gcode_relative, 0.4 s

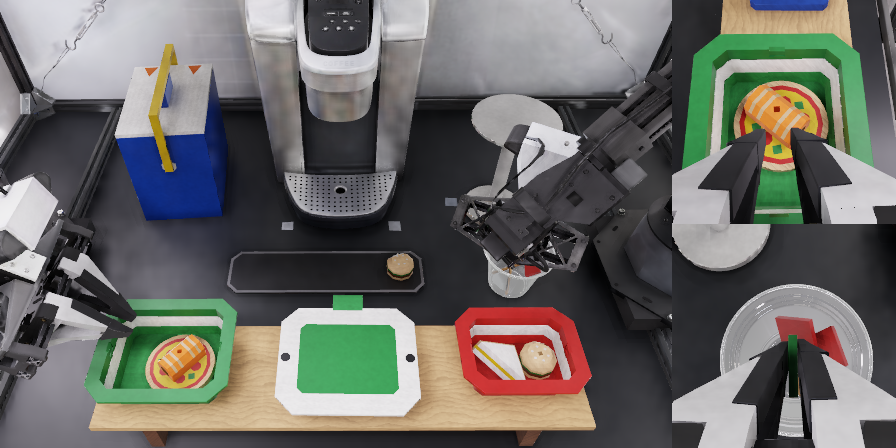R -7 -236 108, 61 -34 -71, -48 -88 0, 4. L -181 224 176, 0 -79 -62, -100 0 0, 14. Camera -497 0 668, 68 1 -74, 0 -100 -1

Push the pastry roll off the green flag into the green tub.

T1 G91 G1 X-0.2 Y0.4 Z-0.2 A0.1 B0.1 C0.2 S0.0
T2 G91 G1 X0.0 Y0.0 Z0.0 A0.0 B0.0 C0.0 S13.7
